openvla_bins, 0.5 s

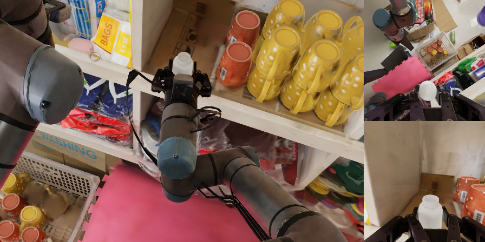R 3 -136 993, 4 -71 71, 99 10 4, 54. L -251 -60 741, -8 48 88, -61 -72 33, 37. Camera 854, 8 -47 -88

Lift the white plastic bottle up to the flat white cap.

129 124 121 128 128 128 31 128 128 128 128 128 128 0
